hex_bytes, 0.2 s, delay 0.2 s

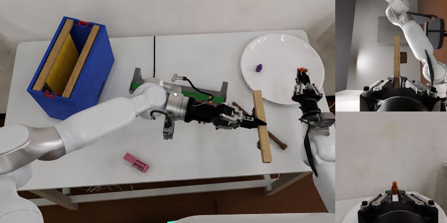R 450 943 565, 1 12 99, 100 9 -2, 14. L 233 742 293, 97 0 -23, 0 100 -1, 14. Camera 1081, 0 91 40, 100 0 0

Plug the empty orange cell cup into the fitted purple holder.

8997886AF9058547EEFFF800800800800800800FFF
